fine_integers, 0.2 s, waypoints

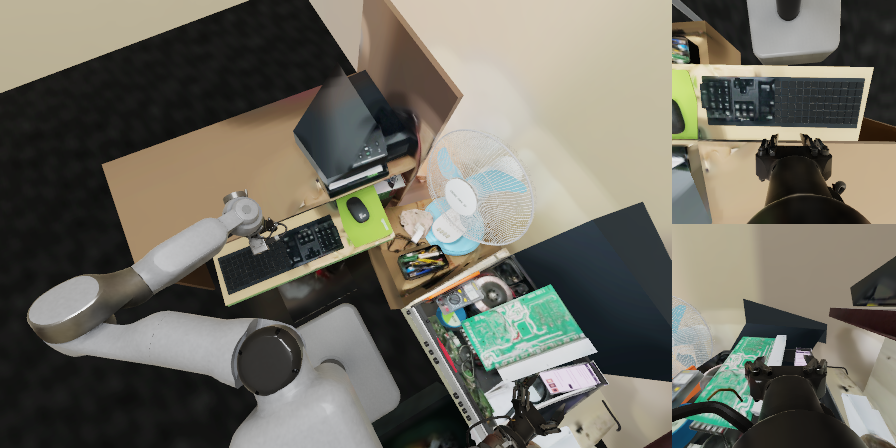R 538 -220 141, 96 11 -24, 12 -99 2, 88. L 33 559 33, 2 11 -99, -100 6 -1, 50. Camera 125 219 1022, 13 25 -96, 89 -46 0
53753,-22002,14129,-24282,-1650,-18960,8780,3257,55889,3325,-20917,22209,1073,5023

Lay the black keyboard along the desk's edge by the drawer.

53753,-22002,14129,-24282,-1650,-18960,8780,2563,55873,3110,-20610,22538,1333,4959
